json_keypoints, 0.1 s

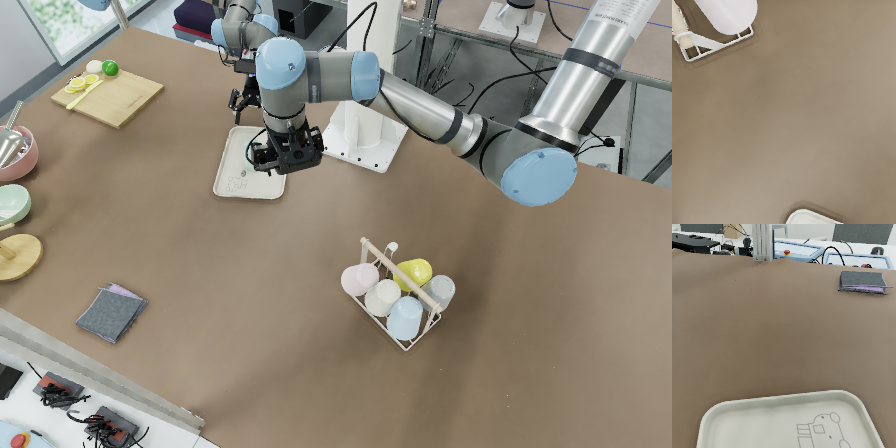R 233 -279 146, 78 18 -60, 23 -97 0, 88. L 472 -1 340, -13 -12 -98, 70 -72 0, 88. Camera 977 342 1028, -50 -23 -83, -41 91 0
{"right": {"points": [139.6, -300.6, 217.5, 221.0, -226.2, 145.6, 245.5, -331.6, 145.7]}, "left": {"points": [486.8, 13.5, 457.9, 509.3, -39.7, 339.6, 433.9, 37.9, 339.8]}}

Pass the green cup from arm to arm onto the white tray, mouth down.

{"done": true}
